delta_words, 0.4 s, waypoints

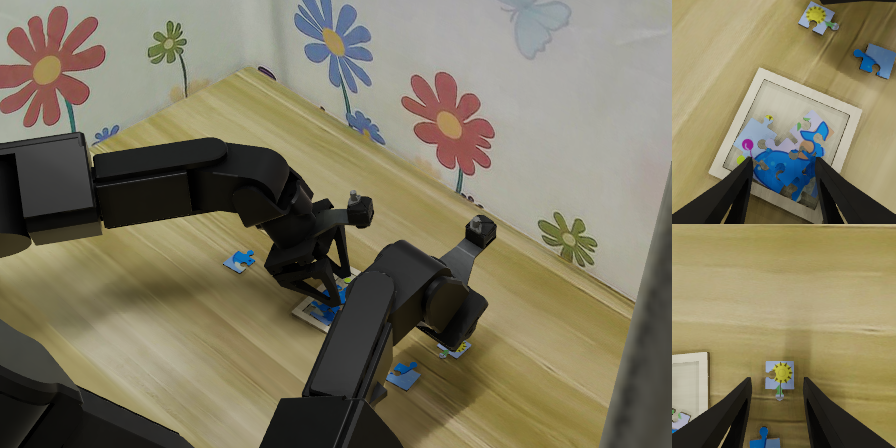R 135 935 884, 34 83 44, 74 5 -68, 40. L 1 953 961, 53 84 -13, -24 0 -97, 48. Camera 987, 0 66 75, 100 0 0

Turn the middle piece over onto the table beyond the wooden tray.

R right 4 up 12 away 1 tipaway 1 open 1 L down 3 near 2 tipaway 0 open 1
